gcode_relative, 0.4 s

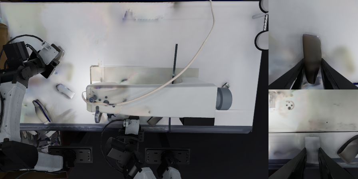R 177 -65 29, 45 -1 -89, 0 -100 1, 30. L 446 279 14, 19 -18 -97, -65 -76 1, 40. Camera 480 -88 857, -19 2 -98, 0 -100 -2

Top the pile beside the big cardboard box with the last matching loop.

T1 G91 G1 X0.0 Y0.7 Z0.1 A0.0 B0.0 C0.4 S26.4
T2 G91 G1 X0.9 Y0.5 Z-0.2 A0.0 B-0.2 C0.2 S30.0
